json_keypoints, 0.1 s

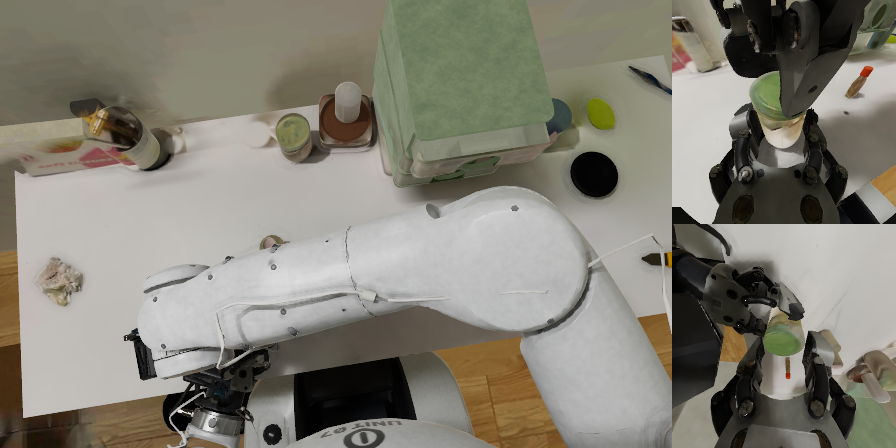R 253 153 95, 0 0 -100, 99 13 -1, 56. L 257 148 39, 92 -38 -11, -38 -92 0, 58. Camera 233 9 842, 19 -3 -98, -15 -99 0
{"right": {"points": [253.6, 153.4, 215.4, 215.4, 148.2, 95.6, 290.8, 157.8, 95.2]}, "left": {"points": [146.6, 193.3, 52.0, 241.9, 111.6, 39.3, 271.8, 183.7, 39.4]}}

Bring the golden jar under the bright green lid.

{"right": {"points": [254.7, 153.1, 215.5, 236.9, 155.7, 95.5, 271.4, 150.0, 95.4]}, "left": {"points": [146.4, 193.4, 52.0, 249.5, 130.5, 39.5, 263.8, 164.7, 39.6]}}
